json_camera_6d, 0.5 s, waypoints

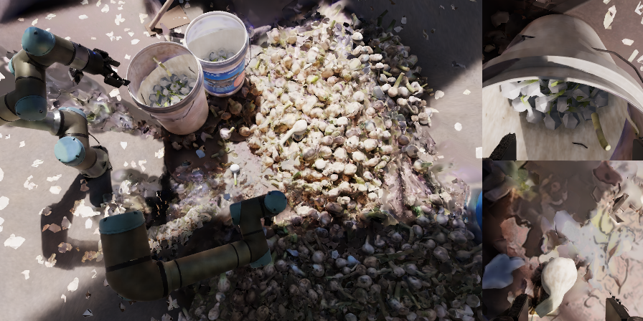R 115 220 1220, 0 26 96, 14 -96 26, 62. L -443 -327 1049, 42 1 91, -49 -83 24, 88. Camera 1352, 0 -26 -96
{"right": {"position": [0.115, 0.220, 1.220], "rotation": [-0.990, -0.133, 0.037, 0.138, -0.955, 0.261], "gripper": 0.062}, "left": {"position": [-0.443, -0.327, 1.049], "rotation": [-0.760, 0.550, 0.346, -0.495, -0.835, 0.241], "gripper": 0.088}}

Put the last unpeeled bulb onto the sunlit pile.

{"right": {"position": [0.108, 0.227, 1.220], "rotation": [-0.986, -0.158, 0.045, 0.165, -0.950, 0.266], "gripper": 0.062}, "left": {"position": [-0.443, -0.327, 1.049], "rotation": [-0.760, 0.550, 0.346, -0.495, -0.835, 0.241], "gripper": 0.088}}
